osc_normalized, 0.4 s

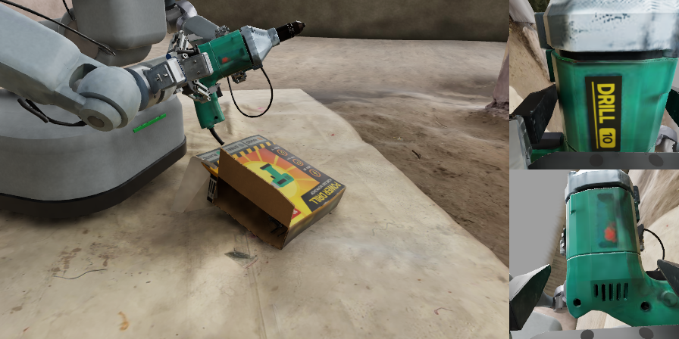R 267 -89 405, 16 98 6, 37 0 -93, 101. L 298 -51 414, 35 -93 13, -37 -1 93, 89. Camera 627 -885 532, -28 87 -41, 95 31 0

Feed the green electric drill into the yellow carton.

[0.020, 0.170, 0.007, -0.007, 0.003, 0.004, -1.00, 0.000, 0.000, 0.000, 0.000, 0.000, 0.000, 0.01]
